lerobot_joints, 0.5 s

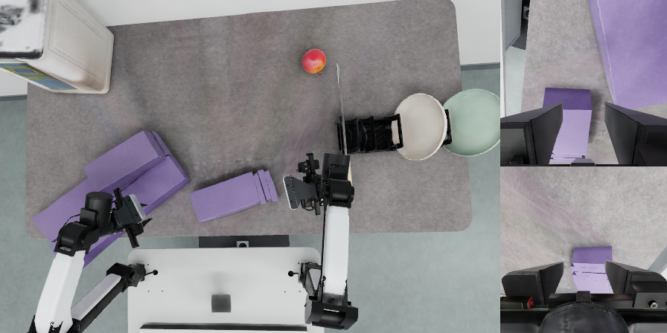R joints -8 90 74 -69 -24 -105, 298 -272 141, 15 39 -91, -97 -10 -20, 59. L joints -15 71 64 -71 16 54, 216 193 158, 12 -34 -93, 94 33 0, 39. Camera 282 -216 1059, 7 10 -99, -3 -99 -10
{"right_j1.pos": -8.0, "right_j2.pos": 89.5, "right_j3.pos": 73.5, "right_j4.pos": -68.6, "right_j5.pos": -23.8, "right_j6.pos": -105.0, "right_grip.pos": 64, "left_j1.pos": -14.8, "left_j2.pos": 70.8, "left_j3.pos": 64.2, "left_j4.pos": -70.6, "left_j5.pos": 16.3, "left_j6.pos": 54.2, "left_grip.pos": 42}

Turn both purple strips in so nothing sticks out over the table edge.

{"right_j1.pos": -11.6, "right_j2.pos": 84.7, "right_j3.pos": 68.5, "right_j4.pos": -62.9, "right_j5.pos": -23.6, "right_j6.pos": -95.3, "right_grip.pos": 64, "left_j1.pos": 5.3, "left_j2.pos": 68.9, "left_j3.pos": 65.8, "left_j4.pos": -80.4, "left_j5.pos": 20.4, "left_j6.pos": 74.6, "left_grip.pos": 15}
